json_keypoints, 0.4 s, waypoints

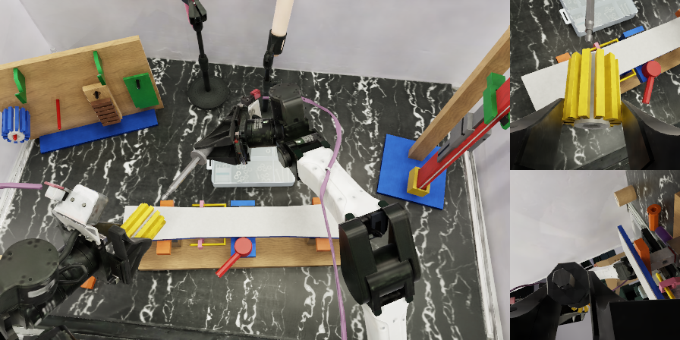R 408 86 203, -6 98 -19, -33 -20 -92, 22. L 202 166 272, 79 -40 -46, -35 -92 20, 54. Camera 57 -41 893, 41 3 -91, 10 -100 1
{"right": {"points": [414.8, -31.6, 226.1, 414.9, 90.2, 222.6, 401.0, 81.8, 183.6]}, "left": {"points": [107.0, 214.0, 327.4, 189.6, 132.5, 279.6, 215.1, 200.1, 265.2]}}

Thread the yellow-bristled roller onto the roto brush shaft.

{"right": {"points": [414.8, -31.6, 226.1, 411.2, 88.0, 212.4, 404.6, 84.0, 193.9]}, "left": {"points": [111.7, 214.4, 323.5, 200.7, 151.1, 271.0, 212.2, 181.4, 264.4]}}
